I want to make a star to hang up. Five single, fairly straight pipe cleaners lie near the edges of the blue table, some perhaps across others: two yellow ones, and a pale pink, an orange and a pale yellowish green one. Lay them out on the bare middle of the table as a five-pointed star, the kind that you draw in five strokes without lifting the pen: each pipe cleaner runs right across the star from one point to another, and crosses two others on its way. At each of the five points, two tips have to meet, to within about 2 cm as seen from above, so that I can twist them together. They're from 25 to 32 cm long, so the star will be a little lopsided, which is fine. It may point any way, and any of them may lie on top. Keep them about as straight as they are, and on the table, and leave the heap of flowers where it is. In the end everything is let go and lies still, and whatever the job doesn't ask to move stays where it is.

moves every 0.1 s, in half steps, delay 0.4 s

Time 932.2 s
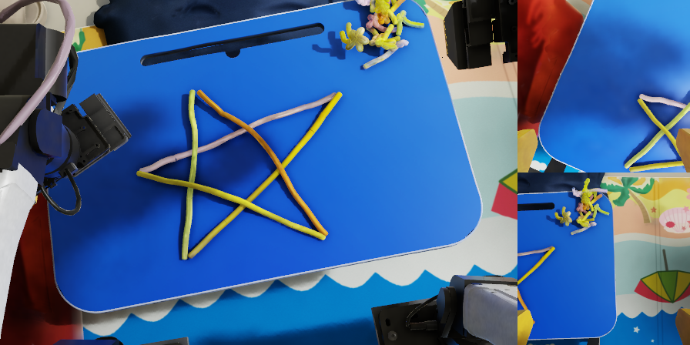C575 R561643328494589545599499516094 L443679307485596524582499558093

L495482503505500504500
L497492501
hold
hold
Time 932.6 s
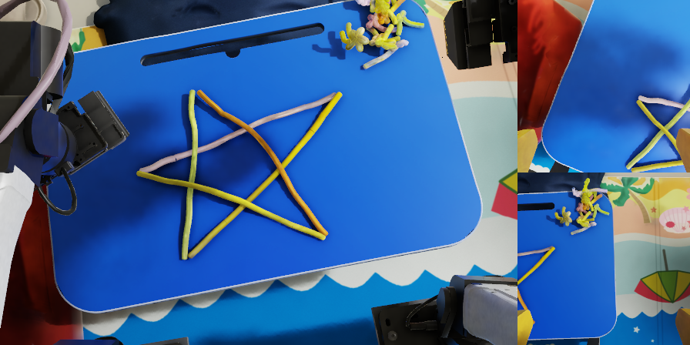C575 R561643328494589545599499516094 L442677308484595527583498555093

hold
hold
hold
hold
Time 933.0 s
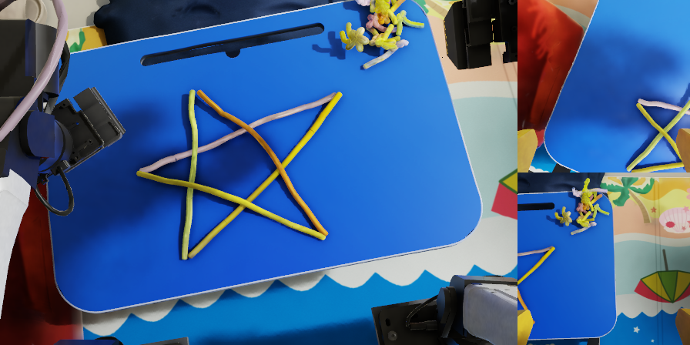C575 R561643328494589545599499516094 L442675308483594529583498555093

hold
hold
hold
hold
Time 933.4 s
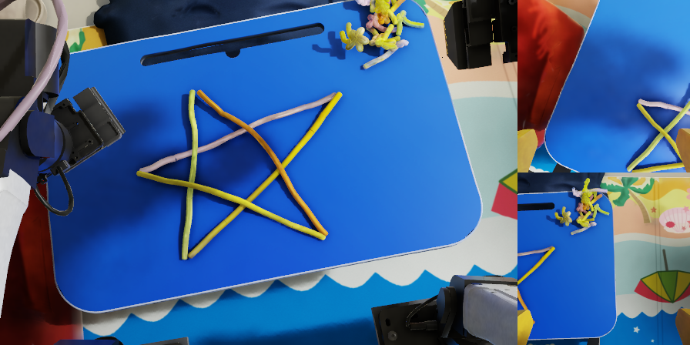C575 R561643328494589545599499516094 L442675308482594529583498556093

hold
hold
hold
hold
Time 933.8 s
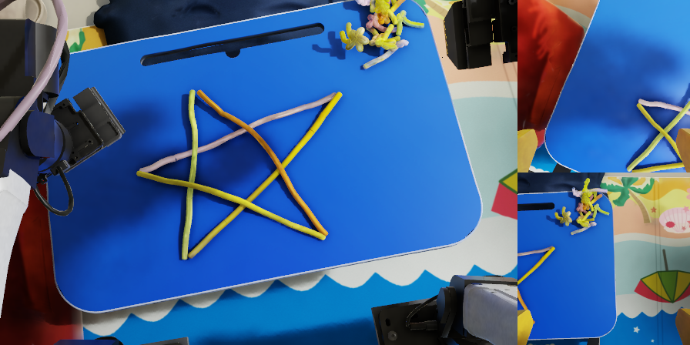C575 R561643328494589545599499516094 L442675308482594529583498556093

done
